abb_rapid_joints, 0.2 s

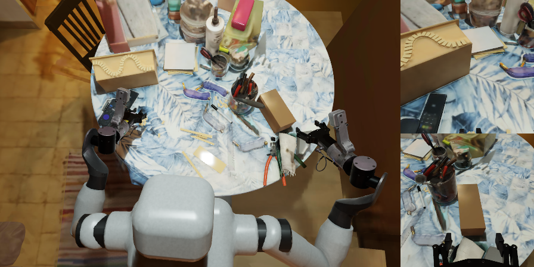R joints -29 43 57 -119 21 57 64, 359 -430 240, 74 32 -60, 38 -93 -3, 71. L joints 2 28 1 -121 -35 68 5, 459 228 106, 70 -21 -68, -27 -96 1, 20. Camera 40 -45 1177, 29 1 -96, 2 -100 0
T_ROB_R: MoveAbsJ [-28.5,43.1,57.2,-118.6,20.8,56.9,63.8], vmax, fine, tool0;
T_ROB_R: g_MoveTo 70.6;
T_ROB_L: MoveAbsJ [1.8,27.6,1.5,-121.2,-35.1,67.8,4.6], vmax, fine, tool0;
T_ROB_L: g_MoveTo 19.7;

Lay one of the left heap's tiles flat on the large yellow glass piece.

T_ROB_L: MoveAbsJ [-5.6,42.0,8.6,-116.2,-51.4,68.2,8.6], vmax, fine, tool0;
T_ROB_L: g_MoveTo 16.2;
